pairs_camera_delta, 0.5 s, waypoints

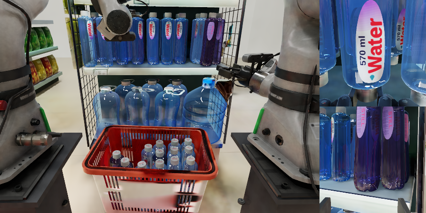R 286 -175 874, -41 -45 79, 91 -15 39, 89. L -181 -418 883, -18 -49 86, -98 7 -16, 29. Camera 735, 1 -92 -39

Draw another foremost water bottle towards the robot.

R: position x=+0 y=+0 z=+0 rotation rx=-0.1 ry=+0.0 rz=-0.1 grip=-1 | L: position x=+1 y=+5 z=-15 rotation rx=+0.4 ry=+0.5 rz=+0.8 grip=-29
